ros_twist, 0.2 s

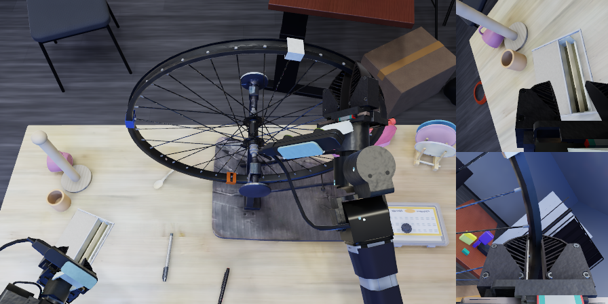R 457 -194 605, 95 -4 32, -28 -58 77, 18. L 229 427 145, 83 2 -56, -40 -69 -61, 54. Camera 7 1 1117, 48 3 -88, 2 -100 -3

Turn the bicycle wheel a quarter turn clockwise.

right_twist: {linear: {x: 0.002, y: -0.104, z: -0.099}, angular: {x: 0.52, y: 0.01, z: 0.00}}
right_gripper: {position: 0.014}
left_twist: {linear: {x: 0.000, y: 0.000, z: 0.000}, angular: {x: 0.00, y: 0.00, z: 0.00}}
left_gripper: {position: 0.055}
